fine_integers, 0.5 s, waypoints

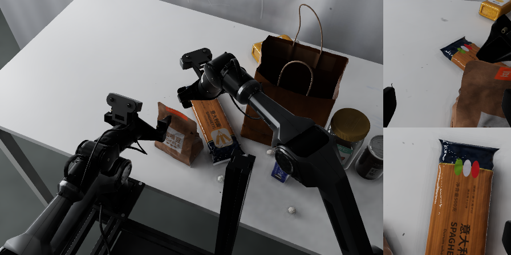R 308 192 115, 28 32 -90, 75 -66 0, 100. L 176 284 138, 91 -3 -40, 0 -100 7, 100. Camera -323 -75 933, 52 25 -82, 43 -90 -1
30819,19233,11533,-26393,-12027,-5899,9980,17582,28408,13835,25843,545,16831,9980

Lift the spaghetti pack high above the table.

31695,17723,7950,-27572,-11386,-4834,9980,17583,28407,13837,25842,545,16832,9980
